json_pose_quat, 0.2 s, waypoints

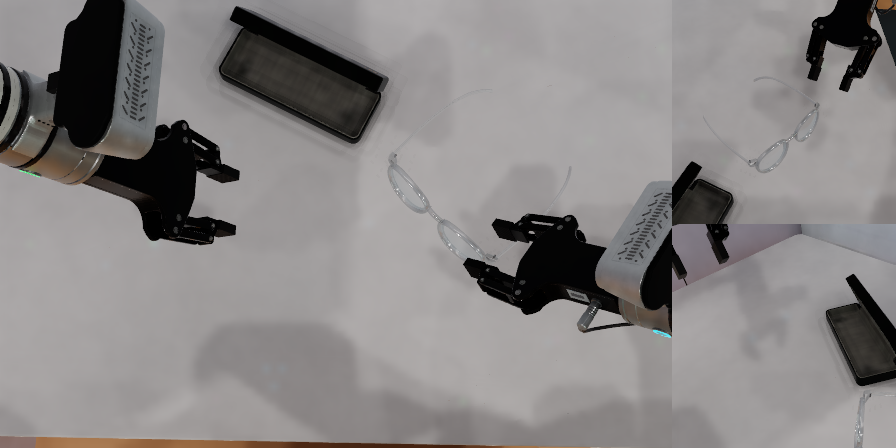R 295 -90 121, 35 64 -69, 77 -61 -18, 39. L 329 141 203, -9 -55 -83, -100 7 6, 38. Camera 156 53 917, 21 -1 -98, -3 -100 0
{"right": {"position": [0.295, -0.090, 0.121], "rotation": [0.242, -0.842, -0.367, -0.312], "gripper": 0.039}, "left": {"position": [0.329, 0.141, 0.203], "rotation": [0.232, 0.659, -0.694, 0.176], "gripper": 0.038}}

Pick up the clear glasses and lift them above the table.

{"right": {"position": [0.296, -0.106, 0.096], "rotation": [0.185, -0.867, -0.353, -0.299], "gripper": 0.038}, "left": {"position": [0.336, 0.152, 0.205], "rotation": [0.167, 0.641, -0.744, 0.092]}}
